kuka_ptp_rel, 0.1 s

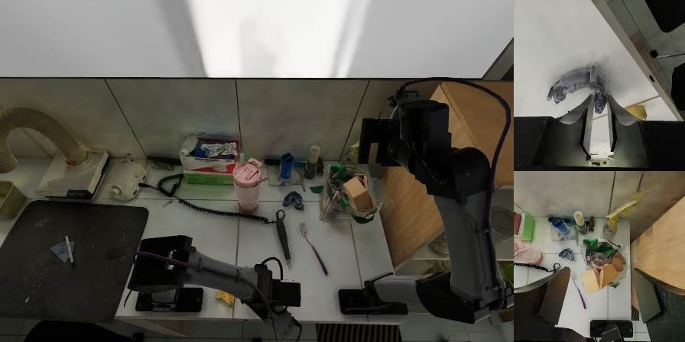R joints 21 76 116 -76 17 11, 276 -254 424, 83 -1 -55, 0 -100 1, 87. L joints -92 98 55 -44 1 38, 9 52 19, -2 -4 -100, -76 65 -1, 18. Camera -159 34 956, 57 1 -82, 1 -100 -1

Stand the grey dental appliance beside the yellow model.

L: PTP_REL {A1 0.00, A2 -0.05, A3 -0.07, A4 0.01, A5 -0.01, A6 0.03}
L: GRIP(0.5)
